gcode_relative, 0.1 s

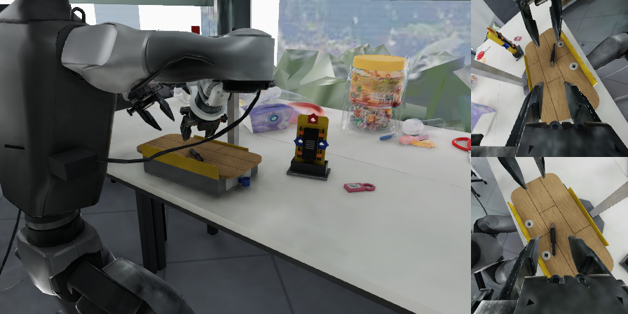R 224 -74 101, 24 57 -78, 92 -40 -1, 43. L 233 34 106, 8 -79 -60, -88 22 -41, 31. Camera -289 -607 359, 71 59 -38, 64 -77 0

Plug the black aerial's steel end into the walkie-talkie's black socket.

T1 G91 G1 X0.7 Y1.5 Z-6.7 A0.5 B0.0 C-0.1 S26.5
T2 G91 G1 X0.0 Y0.0 Z0.0 A0.0 B0.0 C0.0 S32.2
